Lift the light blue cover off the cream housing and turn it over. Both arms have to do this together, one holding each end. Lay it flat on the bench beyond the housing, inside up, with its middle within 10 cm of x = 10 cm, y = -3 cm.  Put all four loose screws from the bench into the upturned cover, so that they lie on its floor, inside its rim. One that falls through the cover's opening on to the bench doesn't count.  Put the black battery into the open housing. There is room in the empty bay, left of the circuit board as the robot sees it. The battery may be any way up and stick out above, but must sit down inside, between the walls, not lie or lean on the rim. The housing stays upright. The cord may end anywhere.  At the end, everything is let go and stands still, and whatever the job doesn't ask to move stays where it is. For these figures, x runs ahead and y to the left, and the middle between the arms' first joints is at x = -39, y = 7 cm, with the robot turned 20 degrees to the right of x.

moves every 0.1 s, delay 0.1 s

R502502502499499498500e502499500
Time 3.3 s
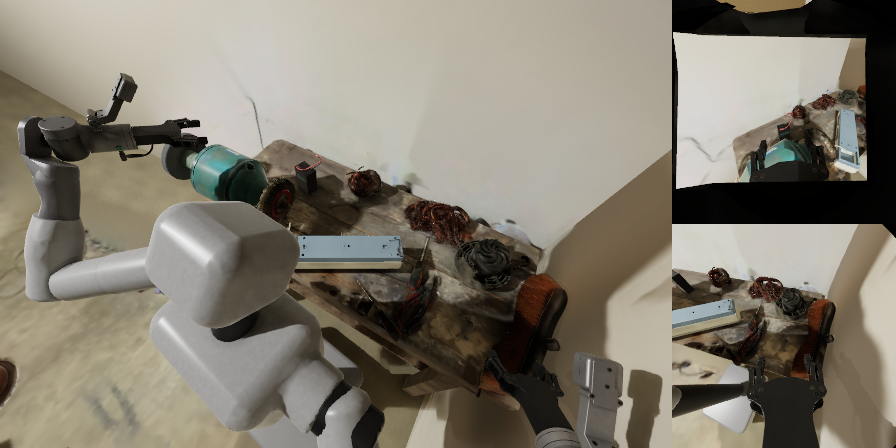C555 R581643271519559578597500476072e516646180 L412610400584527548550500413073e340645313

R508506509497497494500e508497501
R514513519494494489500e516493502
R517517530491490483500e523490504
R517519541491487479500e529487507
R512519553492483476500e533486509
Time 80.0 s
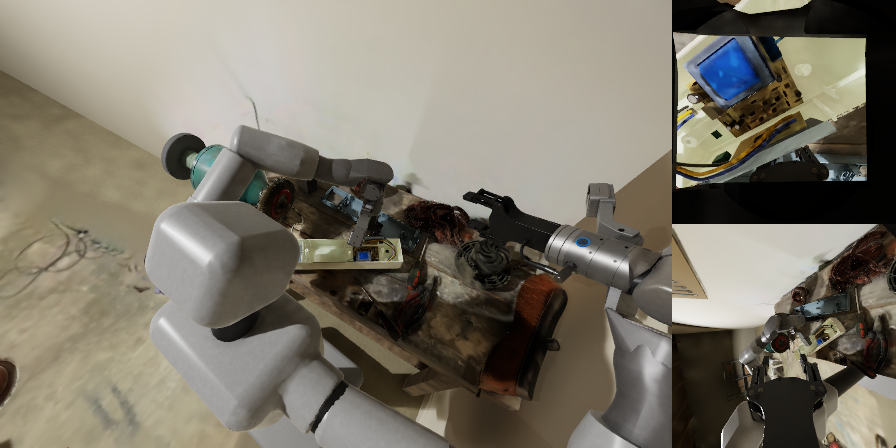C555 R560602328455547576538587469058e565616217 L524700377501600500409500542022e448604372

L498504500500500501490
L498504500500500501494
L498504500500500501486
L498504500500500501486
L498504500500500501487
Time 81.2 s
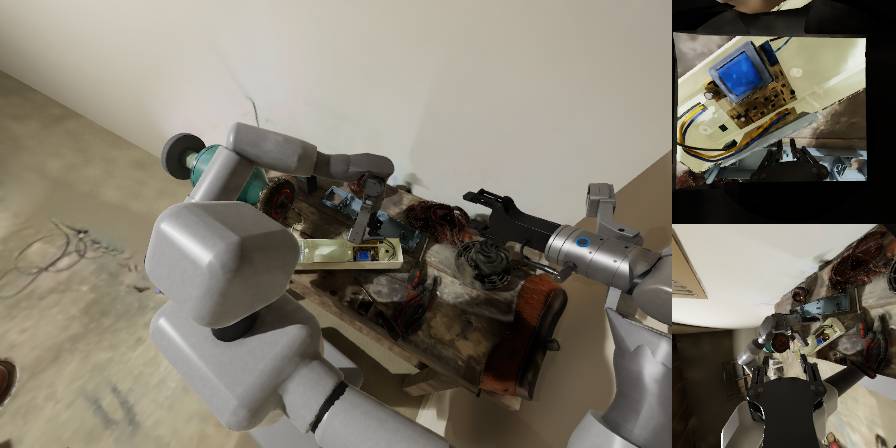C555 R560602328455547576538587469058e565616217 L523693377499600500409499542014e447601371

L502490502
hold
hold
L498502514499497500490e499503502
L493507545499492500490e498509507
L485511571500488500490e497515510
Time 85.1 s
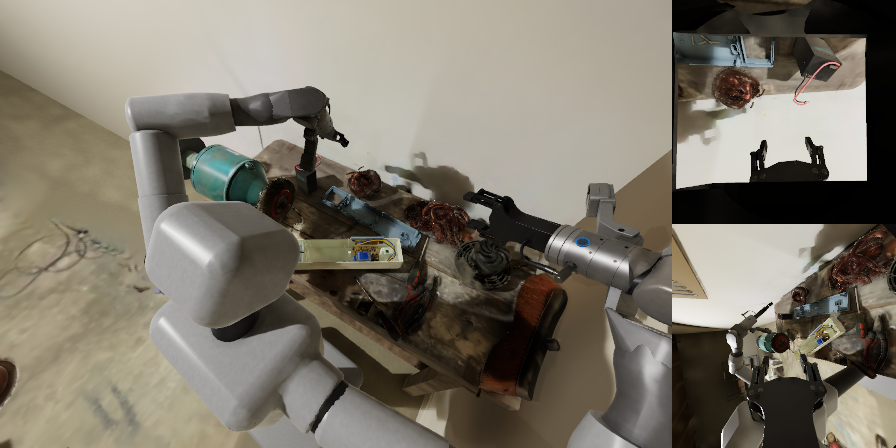C555 R560602328455547576538587469058e565616217 L495646435520580556410493543072e405586373

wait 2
L498501501499497498500e499500500
L490506506494488493500e495503502
L476513512488477489500e490507505
L464520517483467486500e486511506
L457527515480461484500e484513507
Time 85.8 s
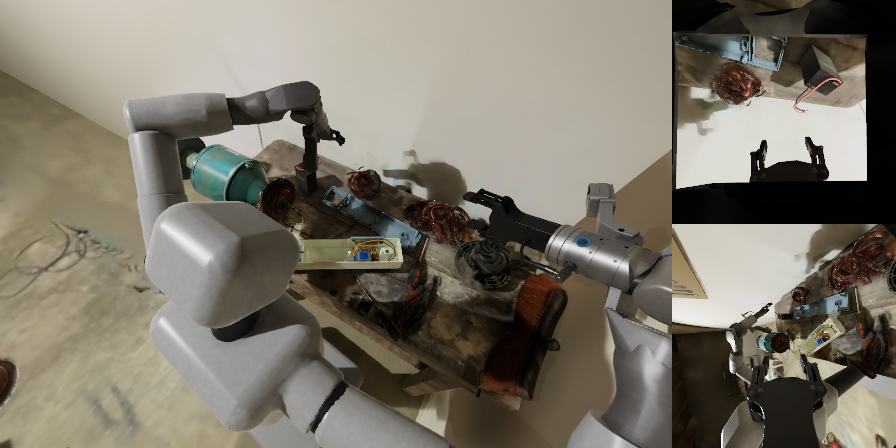C555 R560602328455547576538587469058e565616217 L490649437519585550403509521072e402588374

L453532509477458486500e482514507
L453533500475459488500e483515506
L460529494477464490500e484513504
L469523491481472494500e487510503
L481514493488483497500e493507502
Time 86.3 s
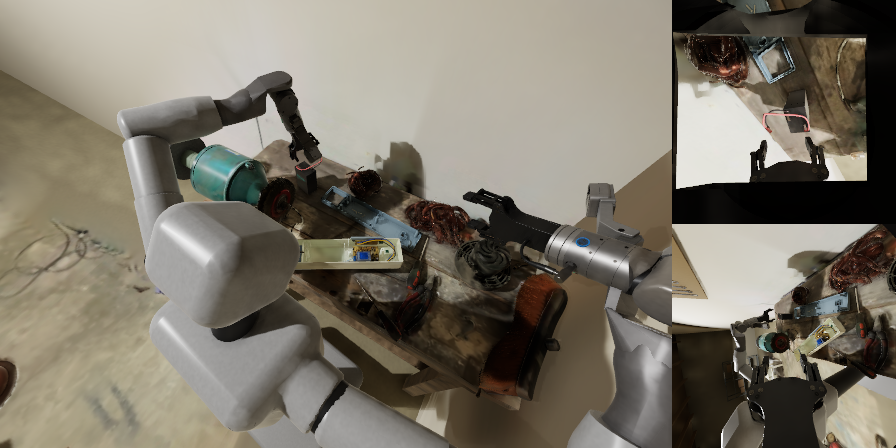C555 R560602328455547576538587469058e565616217 L470664437514596522418524448072e395594376

L491506498495493499500e497503501
L496502501
L498501501
L498502500
L498502500
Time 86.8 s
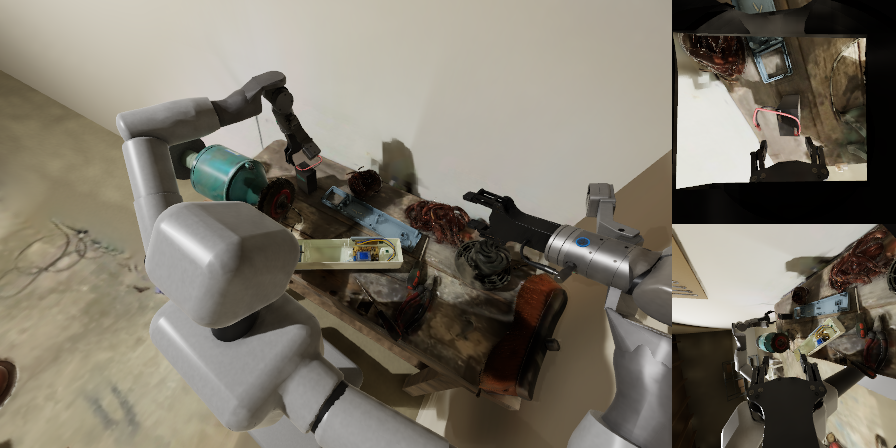C555 R560602328455547576538587469058e565616217 L466666436514598517425521438072e393596377

L498502500
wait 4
L501506499499499501500
L501512499498499502500
L501515499498499503500
L502515500498499503500
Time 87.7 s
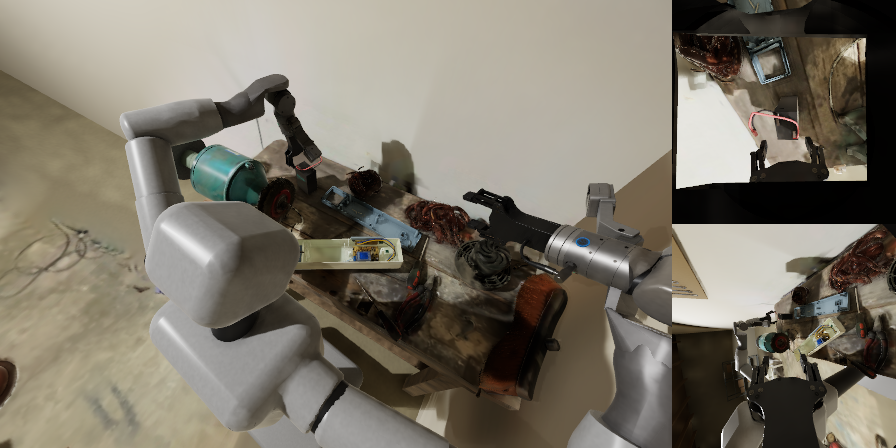C555 R560602328455547576538587469058e565616217 L466669436512598514425518436072e395596378

L502515500498499503500e507510507
L501512500498499502500e505511507
L503511499497499501500
L503512500498499502500
L503514499498499502500
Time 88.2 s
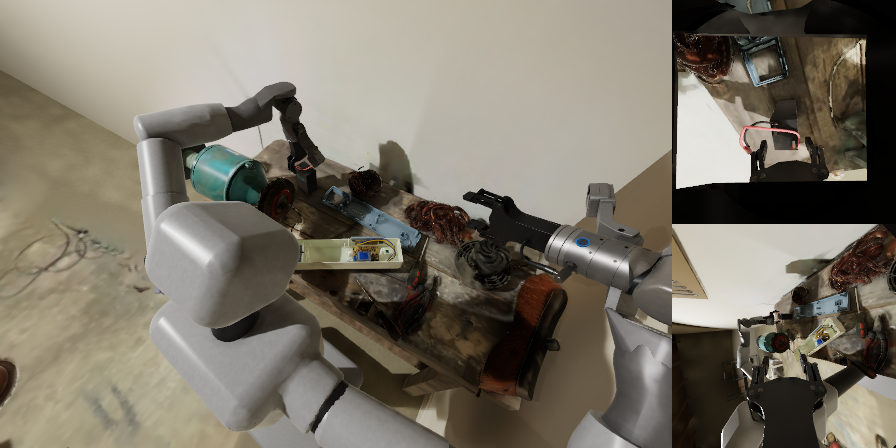C555 R560602328455547576538587469058e565616217 L466676436507599511425512434072e398600380

L503514499498499502500
L503514500498499502500
L502512500499499502500
L501506500500499501460
L501501500500500500460
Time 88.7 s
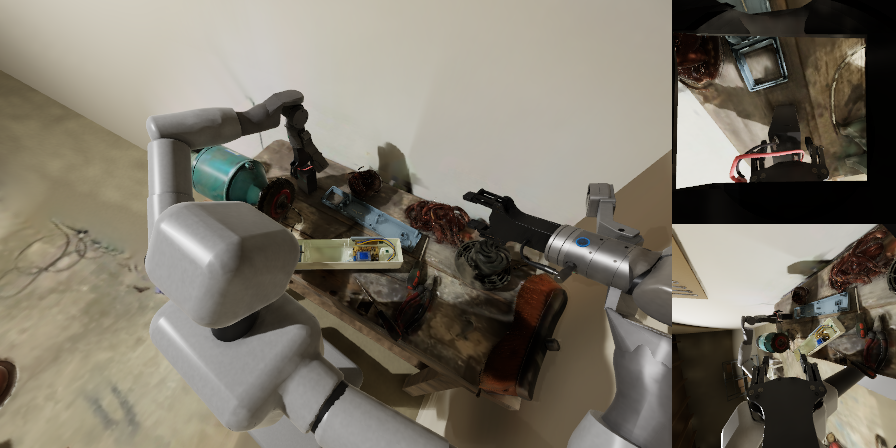C555 R560602328455547576538587469058e565616217 L467683435503600507426507433066e403602382

L501500501500500500460
L501500500500500500460
L501500500500500500460
L501500500500500500460
L501485500502500498490
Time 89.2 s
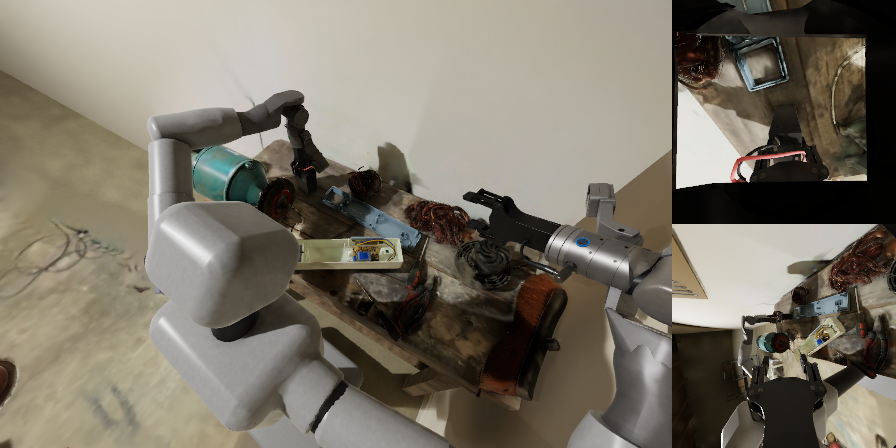C555 R560602328455547576538587469058e565616217 L467683435503600507426507433049e403601382

L501470500504500496490
L505469496504508494460
L508477491502516494460
L509484487501519494460
L509484488501519494490
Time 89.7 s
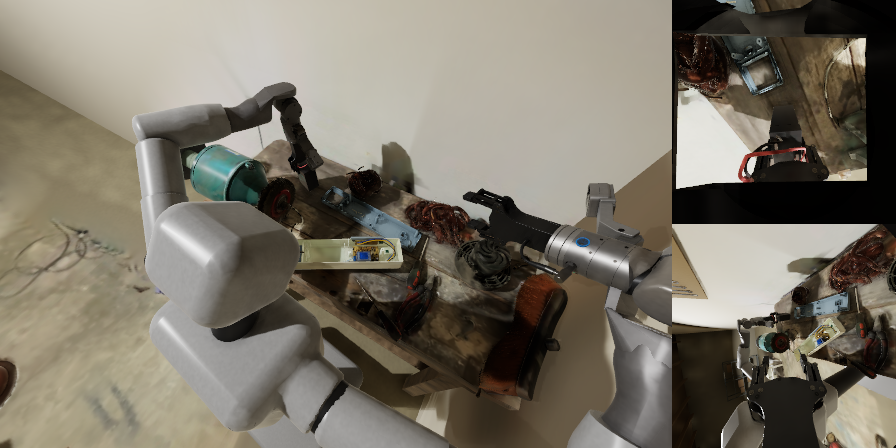C555 R560602328455547576538587469058e565616217 L468675432510599509418513445047e397599380

L510483488501519494490
L510483488501518495490
L507487493501510497490
L504492499501503498490
L502494501
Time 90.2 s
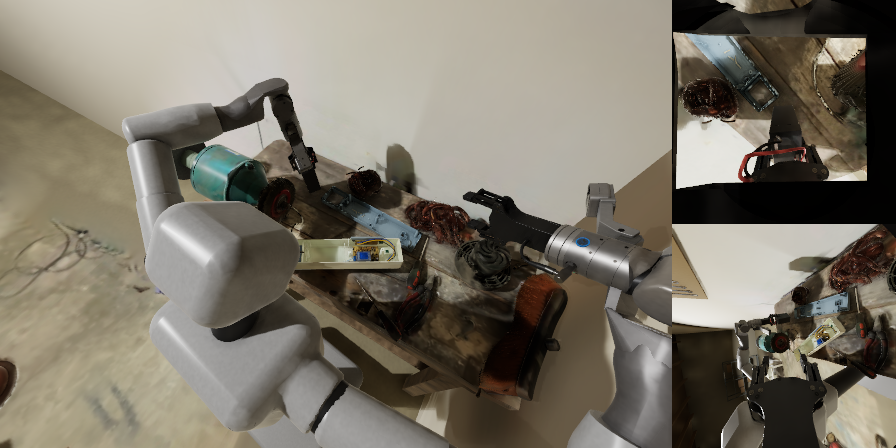C555 R560602328455547576538587469058e565616217 L471670427518598505407518468047e392600379

L502494501
L503494501
L503494501
L502496501
L501497501
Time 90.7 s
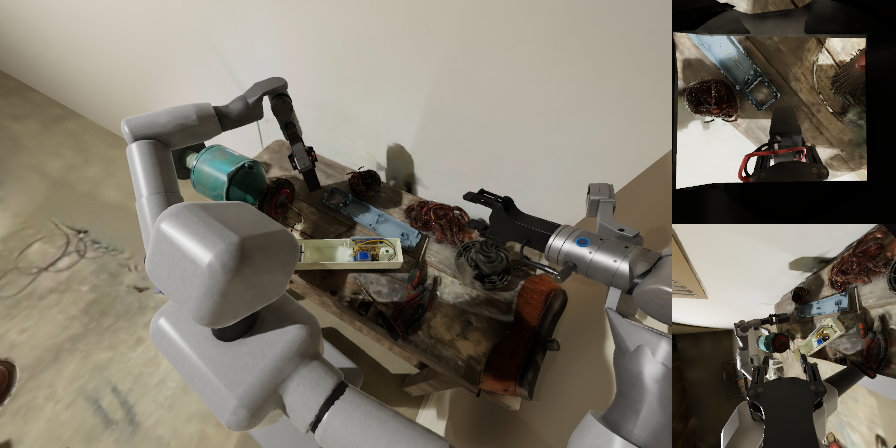C555 R560602328455547576538587469058e565616217 L471669427519598505407519468047e392600379

hold
hold
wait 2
L504498500502502499490e500499499
L516491498507510497490e500496498
L531482491513520495490e501491496
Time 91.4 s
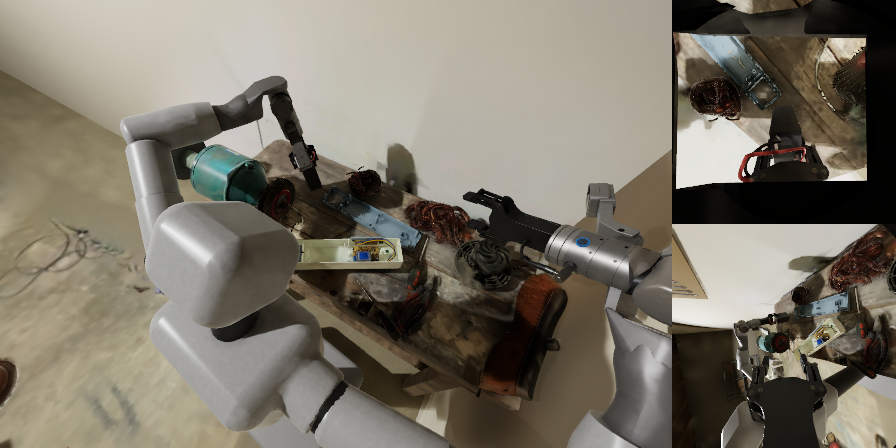C555 R560602328455547576538587469058e565616217 L473668427521598508407522472047e392599378

L546473480517530493490e503487493
L556466464520538493490e504483491
L557465445520544494490e503481489
L551469424518549496490e502480487
L536479410517551499490e501479485
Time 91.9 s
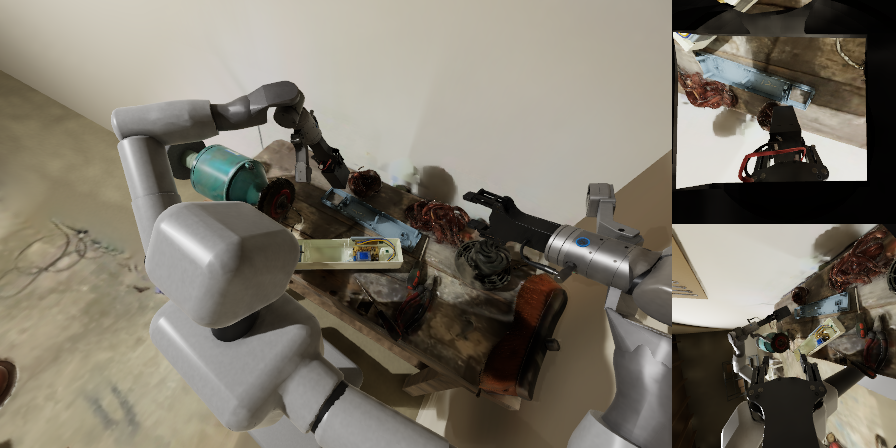C555 R560602328455547576538587469058e565616217 L498653410541589518415531542047e393592374

L517491403514550504490e500479484
L495503404512547509490e500481484
L477511415510542513490e499482484
L465517431509535515490e499484485
L463517450508527515490e499487487
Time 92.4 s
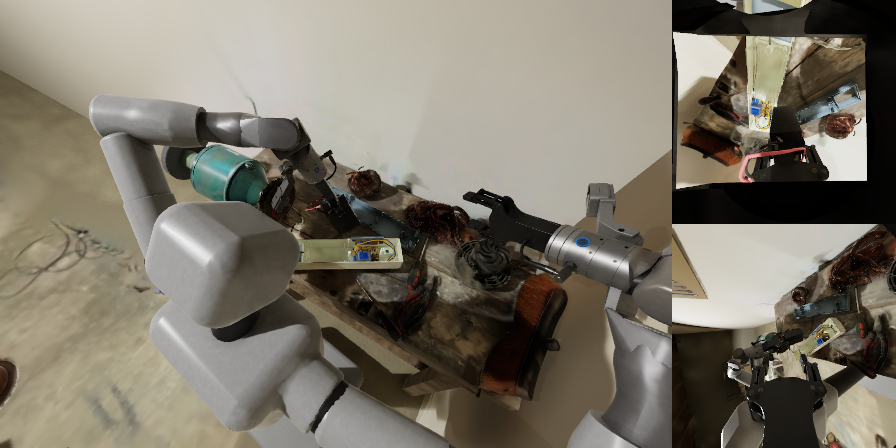C555 R560602328455547576538587469058e565616217 L498652364538592501476509597047e393582367

L467514467506519512490e500491490
L480509483503511507490e499495494
L492504495501504503490e500498498
L498502500
hold
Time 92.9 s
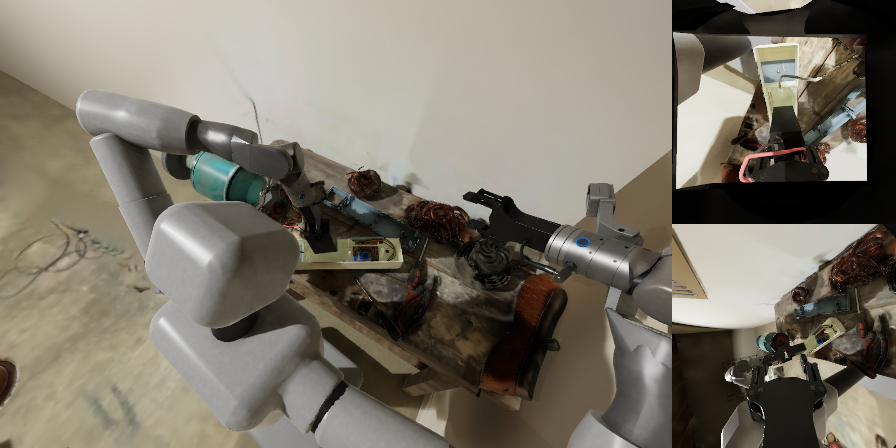C555 R560602328455547576538587469058e565616217 L487657352524597500500500600047e393579363

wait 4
L503506501500499503490
L505511500500499505490
L506512499500500505490
L505511500500500505490
L505509500500500504490
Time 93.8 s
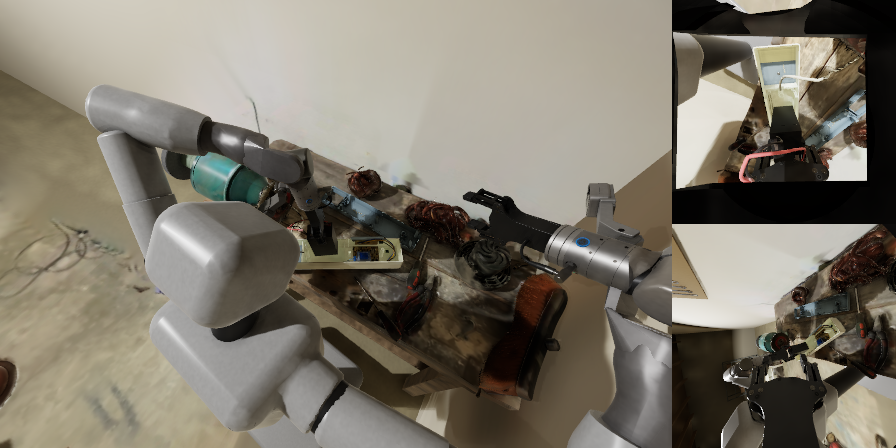C555 R560602328455547576538587469058e565616217 L488661352518598500500500600047e399577362

L504508500500500504490
L504508499499499504490
L503507499499499503490
L502506501500500503490e510502503
L502506501
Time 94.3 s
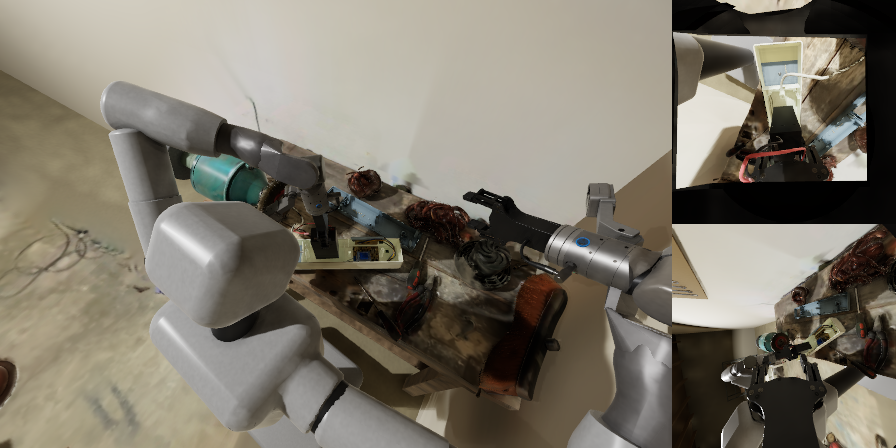C555 R560602328455547576538587469058e565616217 L490664351513599500500500600047e406575362

L502505499500500502490
L502504499500500502490
L502504500500500502490
L501505501499500502490
L501505501499500502490
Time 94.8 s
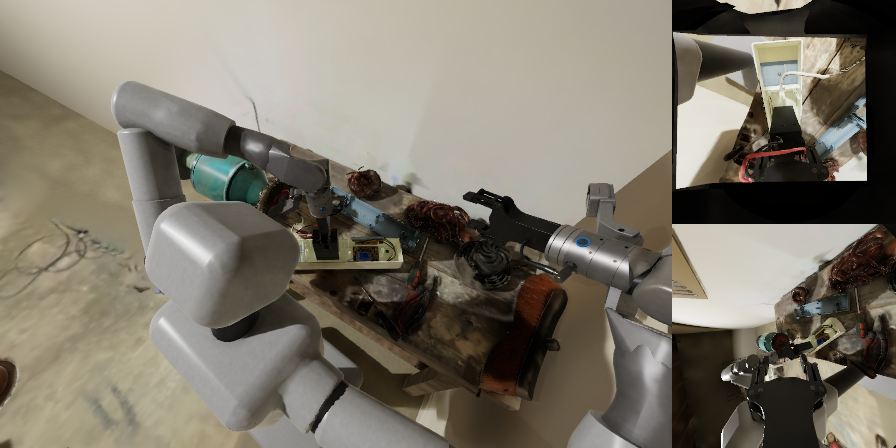C555 R560602328455547576538587469058e565616217 L491667351509600500500500600047e410576362

L501504500500500502490
L501504499500500502490
L500504500500499502490
L500503501
L501503501
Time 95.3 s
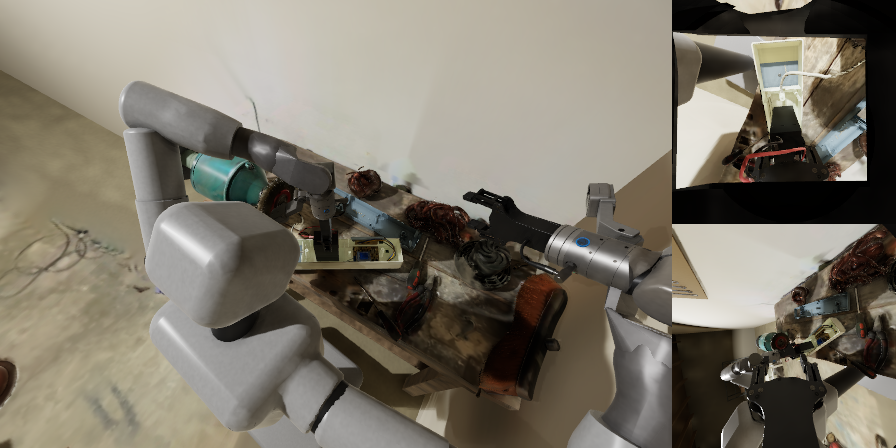C555 R560602328455547576538587469058e565616217 L491669351506600500499500600047e413576363

L501503500
L500504500
L499505500
L498505500
L499503500
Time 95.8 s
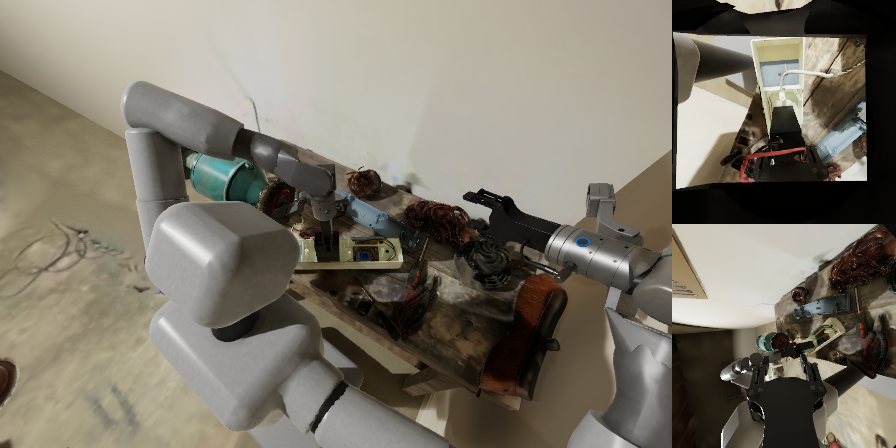C555 R560602328455547576538587469058e565616217 L492670351506600500499500600047e414576363

L498503500
L498503500
L498503500
L498503500
L498503500
L498503500
L498503500
L498503500500501502520
L498503500500501502520
L498502500499500501518
L499500500499500500505
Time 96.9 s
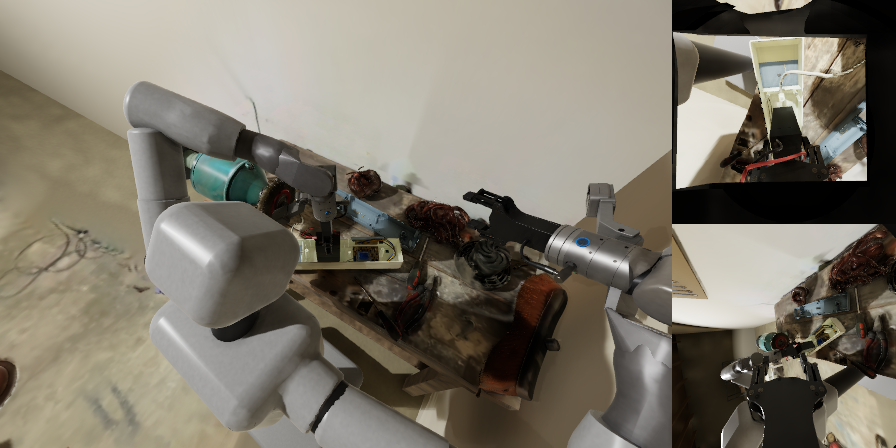C555 R560602328455547576538587469058e565616217 L492671352506600500500500600063e414576363

hold
hold
hold
L508480499500500494500
L515460500500500487500
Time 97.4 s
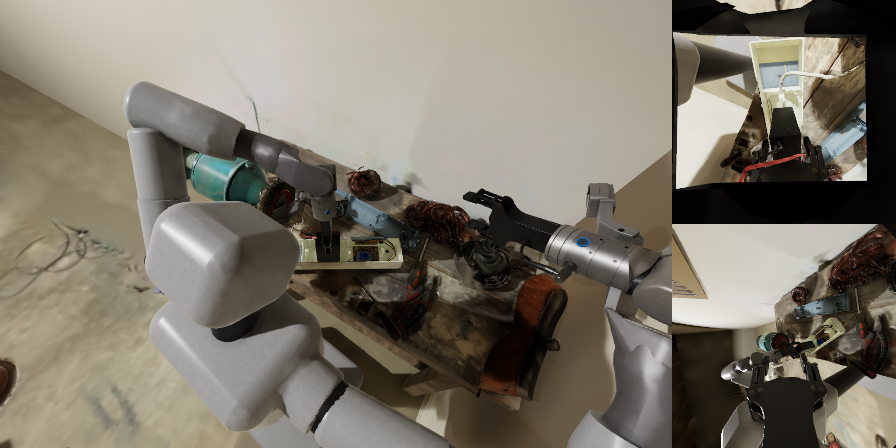C555 R560602328455547576538587469058e565616217 L492670352507600500500500600066e413576363

L520449501501500483500
L519449501501500483500
L512468500500500490500
L504488501500500497500
hold
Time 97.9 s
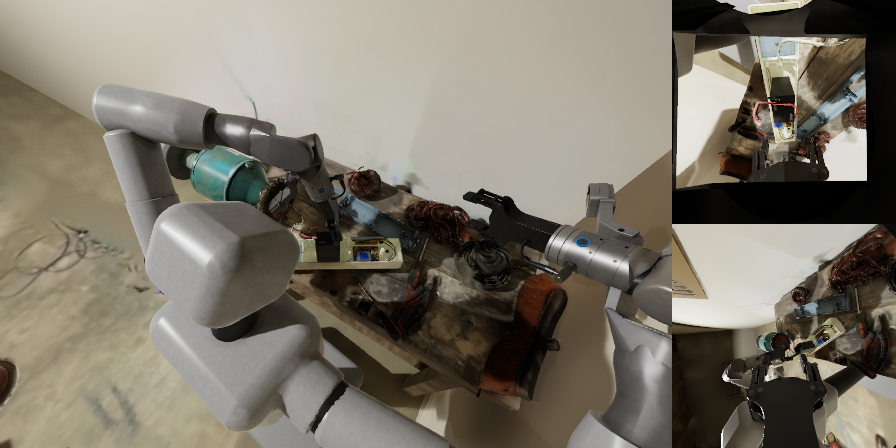C555 R560602328455547576538587469058e565616217 L499651352527596500500500600066e402576362

hold
hold
hold
hold
hold
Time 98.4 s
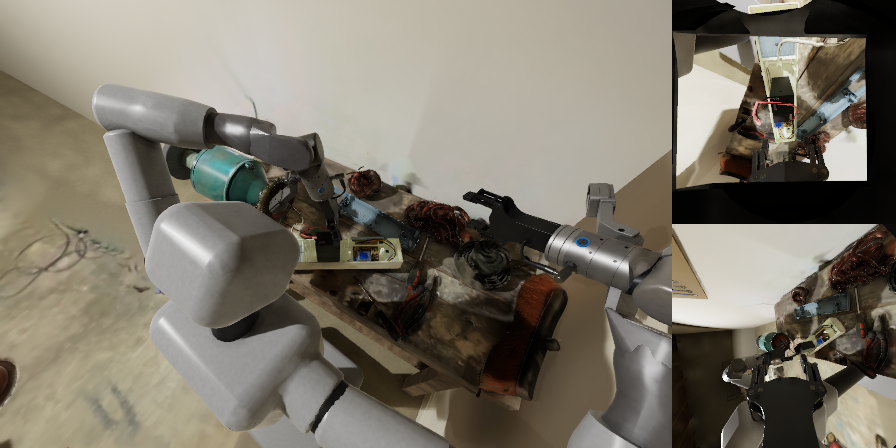C555 R560602328455547576538587469058e565616217 L499651352527596500500500600066e402576362

hold
hold
hold
hold
hold
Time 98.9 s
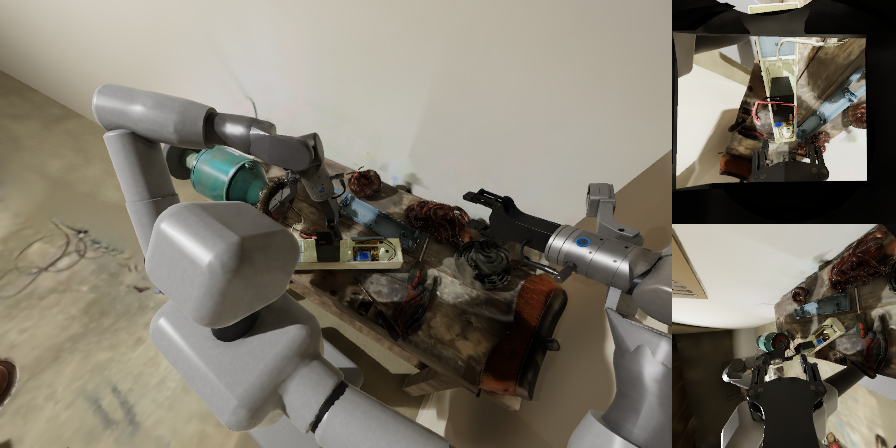C555 R560602328455547576538587469058e565616217 L499651352527596500500500600066e402576362

hold
hold
hold
hold
hold
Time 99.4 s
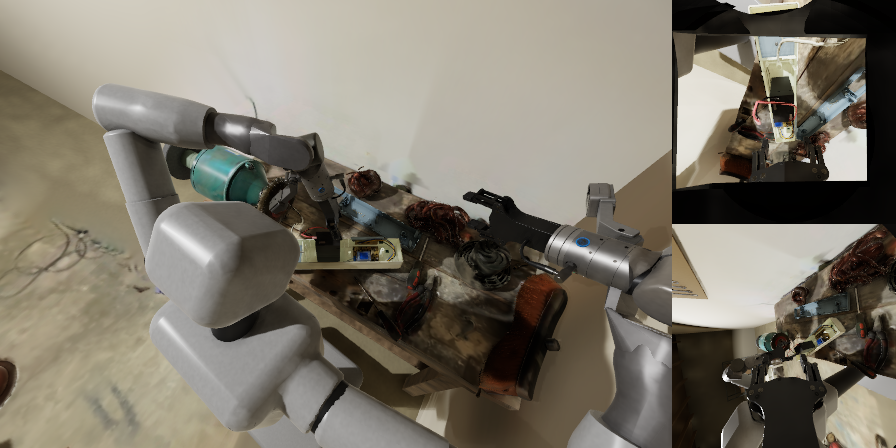C555 R560602328455547576538587469058e565616217 L499651352527596500500500600066e402576362

done
